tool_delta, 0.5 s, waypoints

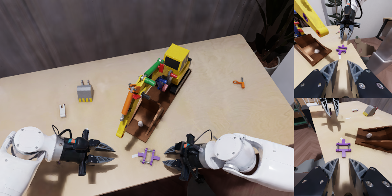R 73 776 248, -68 71 16, 23 0 97, 27. L -126 747 246, 87 50 4, 5 0 -100, 23. Camera 819, 0 84 54, 100 0 0

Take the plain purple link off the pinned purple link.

R502501544501500500501 L500500502499500500499
